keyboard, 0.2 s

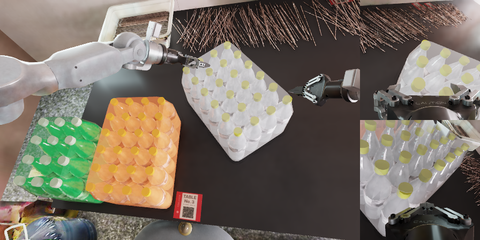R 241 663 416, -56 67 49, 32 -37 87, 0. L -48 634 571, 70 66 26, 60 -35 -72, 101. Camera 858, -18 87 46, 98 21 0

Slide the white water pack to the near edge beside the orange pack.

R> a8 f4 s2 q1 j1 L> d10 f1 s9 k1 e1 l1
